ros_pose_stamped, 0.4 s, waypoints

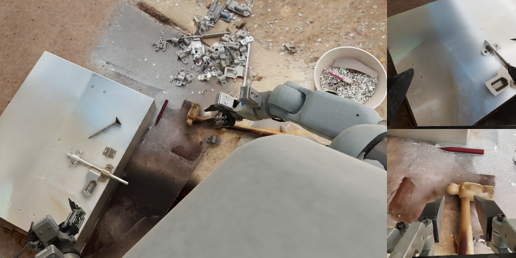R 365 -297 83, 57 42 -71, 59 -81 0, 35. L 412 203 231, 80 -12 -59, -14 -99 1, 101. Camera 88 17 1200, 23 -22 -95, -68 -73 0
right_pose: {position: {x: 0.3654, y: -0.2973, z: 0.0832}, orientation: {x: -0.878, y: -0.288, z: -0.363, w: 0.118}}
right_gripper: {position: 0.0351}
left_pose: {position: {x: 0.4119, y: 0.2031, z: 0.2308}, orientation: {x: 0.889, y: -0.061, z: 0.453, w: 0.039}}
left_gripper: {position: 0.1014}

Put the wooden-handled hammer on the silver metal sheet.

right_pose: {position: {x: 0.3576, y: -0.3090, z: 0.0665}, orientation: {x: -0.884, y: -0.270, z: -0.365, w: 0.112}}
right_gripper: {position: 0.0356}
